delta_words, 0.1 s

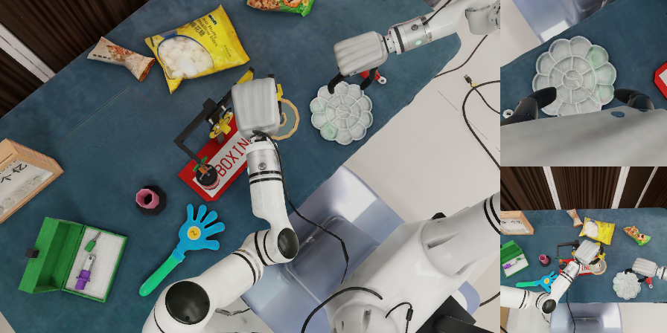R 244 923 370, 0 91 -41, -98 -9 -18, 67, tips -1 88 132, -12 146 148, -18 69 92, -34 75 80, -51 77 69. L 59 779 293, 45 77 45, -20 -40 89, 16, tips -2 100 114, 16 117 144, 20 69 88, 37 74 78, 53 77 69. Camera 1052, 1 98 19, 100 -1 0

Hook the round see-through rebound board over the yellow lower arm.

R right 16 down 10 away 14 tipaway 8 ccw 4 tipright 2 open 7t500500500i500499500 L left 10 up 9 away 7 tipnear 4 ccw 8 tipright 2 close 16t500500500
